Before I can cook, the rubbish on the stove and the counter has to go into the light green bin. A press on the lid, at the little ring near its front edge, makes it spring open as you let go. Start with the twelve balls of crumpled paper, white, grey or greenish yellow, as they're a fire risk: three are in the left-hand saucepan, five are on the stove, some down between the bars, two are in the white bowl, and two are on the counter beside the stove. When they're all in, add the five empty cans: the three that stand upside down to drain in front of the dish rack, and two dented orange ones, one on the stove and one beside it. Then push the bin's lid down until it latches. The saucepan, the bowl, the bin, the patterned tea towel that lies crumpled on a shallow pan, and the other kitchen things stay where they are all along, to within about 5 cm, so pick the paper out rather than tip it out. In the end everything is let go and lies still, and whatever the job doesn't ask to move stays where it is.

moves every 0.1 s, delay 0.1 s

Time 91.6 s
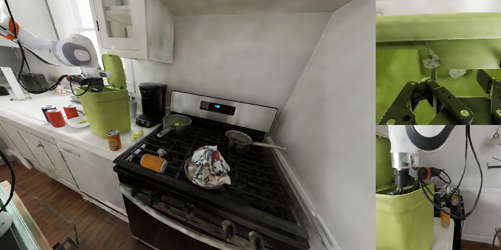C526 R374571421503600507413499550070e356470302

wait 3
R500484498500501499500
R500467497
R500445491501501496500
R499428486502501493500
R506422477504500491500
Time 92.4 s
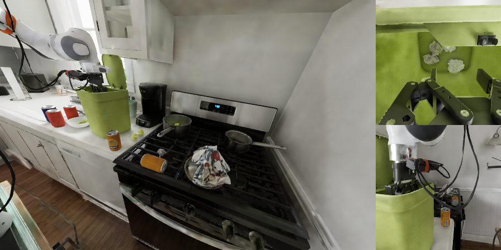C526 R373560422504600508413500549070e355469298

R513422471505500489500
R529436463505500489500
R542449459504500490500
R560467451505499491500
R572482444506498491500
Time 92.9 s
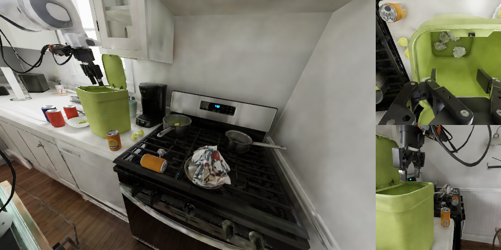C526 R382534413513598516413503549070e351469284

R576499439506497491500
R573510439508497491500
R568524440508497490500
R565534442508496489500
R562544443508496488500
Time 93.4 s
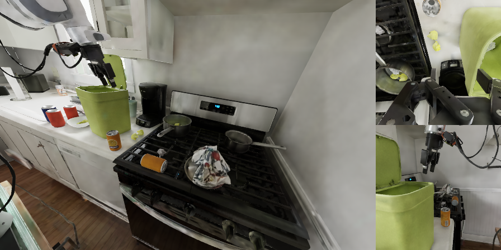C526 R410536395519595525413505548070e348470270

R561550444508496488500
R558555444507496488500
R557556445507496488500
R555557448507495488500
R554557450507495488500
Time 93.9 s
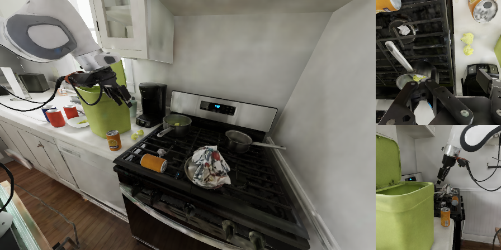C526 R436555377530589534412511547070e348472263

R554558454507495488500
R555560458506495488500
R555562464505496489500
R555564470504496490500
R546560487502496492500
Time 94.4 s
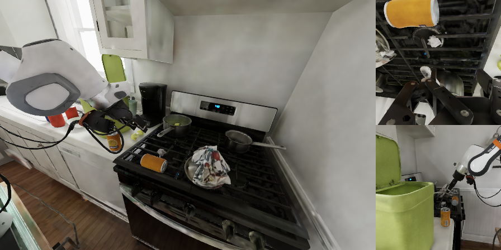C526 R458577360539581544413517546070e358471267

R538555501501496494500e573505540
R527537508500497495500e552505533
R519520509500498495500e533504526
R512508507499498496500
R505501504499498497500
